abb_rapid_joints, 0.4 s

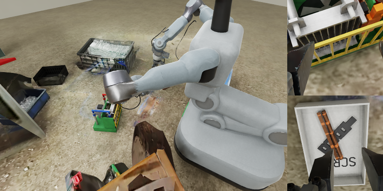R joints 31 37 -102 103 -46 26 -39, 432 -264 239, 17 2 -99, -11 99 0, 28. L joints -23 -44 101 -115 -116 -19 -56, 478 189 268, 64 4 -77, 6 -100 1, 60. Camera -36 773 1090, 34 -62 -71, -88 -48 0
T_ROB_R: MoveAbsJ [31.3,37.3,-101.7,102.6,-45.5,25.7,-38.7], vmax, fine, tool0;
T_ROB_R: g_MoveTo 28.1;
T_ROB_L: MoveAbsJ [-22.5,-43.7,101.1,-115.0,-116.3,-18.6,-55.8], vmax, fine, tool0;
T_ROB_L: g_MoveTo 60.0;

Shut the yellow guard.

Stop;
